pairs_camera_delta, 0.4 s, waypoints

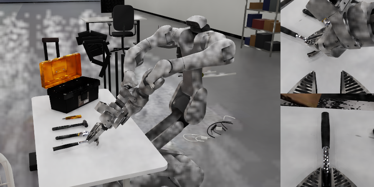R -270 246 1624, -64 77 -5, -44 -31 84, 13. L -106 154 1554, -49 66 57, 58 -25 78, 45. Base. Camera 824, 0 -94 -34

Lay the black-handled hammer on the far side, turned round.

R: position x=-1 y=+6 z=+2 rotation rx=-0.1 ry=+0.1 rz=+0.0 grip=-13 | L: position x=+2 y=+2 z=-5 rotation rx=+0.9 ry=-1.7 rz=-0.6 grip=+1
